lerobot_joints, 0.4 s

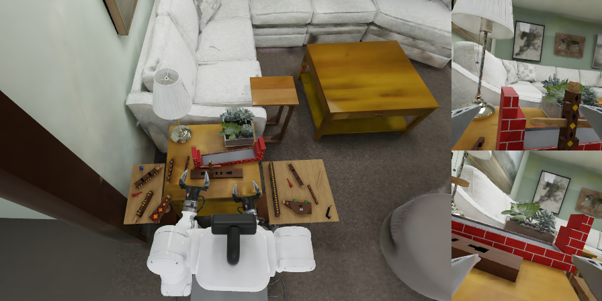R joints -88 -86 51 -34 -25 -52 -51, 428 -93 55, 98 15 11, 12 -95 29, 108. L joints 110 -87 -92 -77 -14 -39 -15, 456 186 161, 98 -13 14, -14 -98 13, 107. Camera -98 8 1389, 50 1 -87, 0 -100 -1
{"right_j1.pos": -87.7, "right_j2.pos": -86.1, "right_j3.pos": 50.7, "right_j4.pos": -34.0, "right_j5.pos": -24.7, "right_j6.pos": -52.3, "right_j7.pos": -50.7, "right_grip.pos": 100, "left_j1.pos": 110.3, "left_j2.pos": -86.8, "left_j3.pos": -91.8, "left_j4.pos": -76.9, "left_j5.pos": -14.0, "left_j6.pos": -39.2, "left_j7.pos": -15.3, "left_grip.pos": 99}

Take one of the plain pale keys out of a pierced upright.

{"right_j1.pos": -87.7, "right_j2.pos": -86.1, "right_j3.pos": 50.7, "right_j4.pos": -34.0, "right_j5.pos": -24.7, "right_j6.pos": -52.3, "right_j7.pos": -50.7, "right_grip.pos": 100, "left_j1.pos": 111.6, "left_j2.pos": -79.4, "left_j3.pos": -92.2, "left_j4.pos": -83.5, "left_j5.pos": -12.9, "left_j6.pos": -28.8, "left_j7.pos": -19.3, "left_grip.pos": 48}
